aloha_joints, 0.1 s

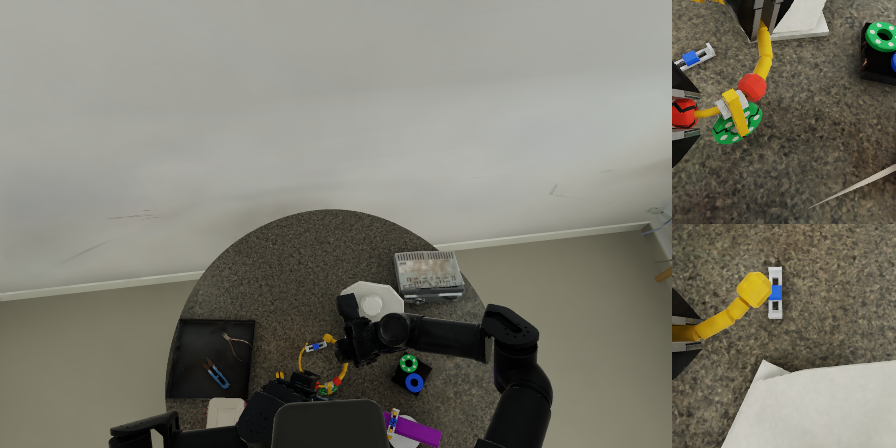R joints -62 -35 98 -96 -132 29 -53, 349 -53 97, 5 18 -98, 22 -96 -16, 12. L joints -21 38 -82 -125 -50 58 -54, 280 34 97, 30 -28 -91, -87 32 -38, 23. Camera 48 -6 1388, 48 -3 -88, -4 -100 1
[-0.359, 0.668, -1.427, -2.188, -0.873, 1.016, -0.951, 0.21, -1.084, -0.610, 1.718, -1.671, -2.306, 0.512, -0.918, 0.12]

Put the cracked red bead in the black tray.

[-0.429, 0.754, -1.431, -2.194, -0.819, 0.826, -0.967, 0.16, -1.133, -0.573, 1.742, -1.622, -2.248, 0.629, -0.849, 0.00]
